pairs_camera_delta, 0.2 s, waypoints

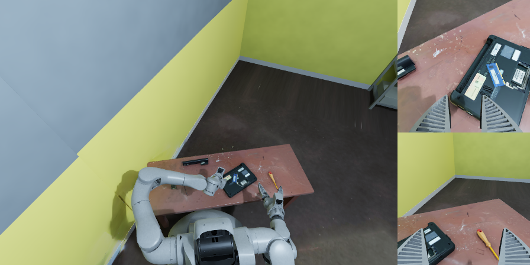R 444 335 1206, 17 -47 87, 98 13 -12, 119. L 155 322 1348, 27 11 96, 89 36 -29, 52. Camera 1382, -2 -62 -78

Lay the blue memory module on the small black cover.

R: position x=+0 y=+0 z=+0 rotation rx=+0.0 ry=+0.0 rz=+0.1 | L: position x=+33 y=-3 z=+14 rotation rx=-0.6 ry=-1.6 rz=-1.2 grip=-4
